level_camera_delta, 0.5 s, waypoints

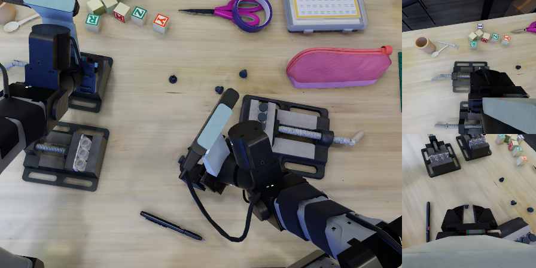R 28 821 247, -64 65 40, 49 -5 87, 32. L -182 772 438, 10 69 72, 99 2 -16, 15. Camera 859, 7 94 34, 100 -7 0

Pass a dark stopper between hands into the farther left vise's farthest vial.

R500500500500500500501 L506504497499502500495
